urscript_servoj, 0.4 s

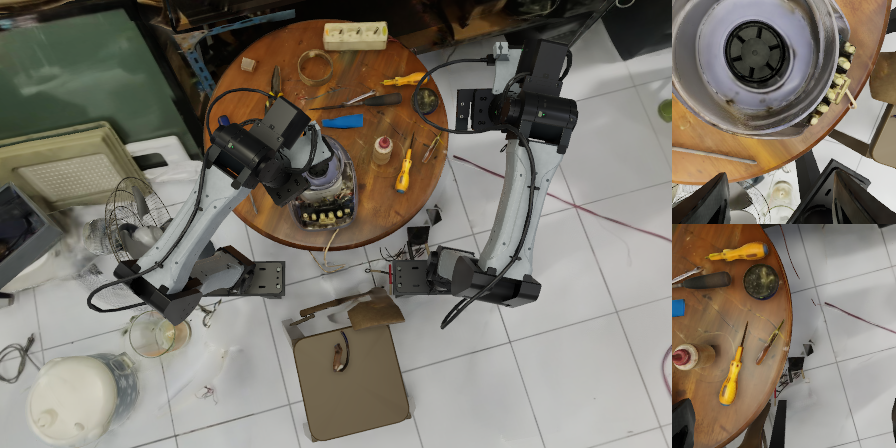R joints -12 77 98 -83 -6 -11, 279 -270 303, 47 2 -88, 2 -100 -1, 98. L joints -37 72 85 -90 5 20, 165 89 243, 12 -19 -97, -84 -54 0, 53. Camera -89 2 1104, 19 0 -98, -1 -100 0
servoj([-0.2061, 1.3439, 1.7055, -1.4515, -0.1125, -0.1963]) # right
rq_move(0) # right
servoj([-0.6484, 1.2594, 1.4758, -1.5746, 0.0804, 0.3492]) # left
rq_move(119) # left

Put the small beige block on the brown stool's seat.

servoj([-0.2384, 1.4817, 1.5873, -1.4025, 0.0947, 0.3156]) # left
rq_move(118) # left
